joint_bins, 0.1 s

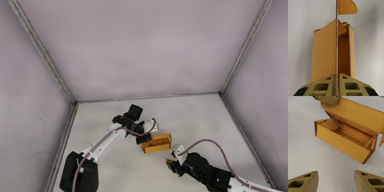R joints 51 62 26 3 9 4, 231 -67 138, 65 54 -53, 64 -77 1, 40. L joints -29 106 86 -47 29 49, 337 26 153, 7 -59 -80, -99 -11 -1, 1. Camera -41 63 884, 68 -2 -73, -7 -100 -3

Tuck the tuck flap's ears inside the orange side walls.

128 128 128 128 128 128 110 130 132 135 124 129 130 0
